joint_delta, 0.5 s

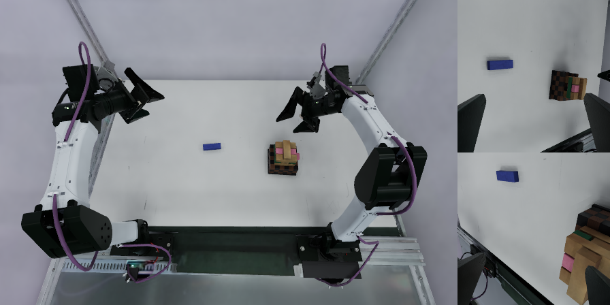R joints 3 102 89 -50 -35 22, 386 -178 182, 32 60 -73, -5 -76 -65, 92. L joints 10 76 79 -39 34 -34, 366 264 299, 75 -42 -51, 11 -68 72, 92. Camera -103 13 852, 48 2 -88, 2 -100 -1

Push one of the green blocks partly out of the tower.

R494509492498476481500
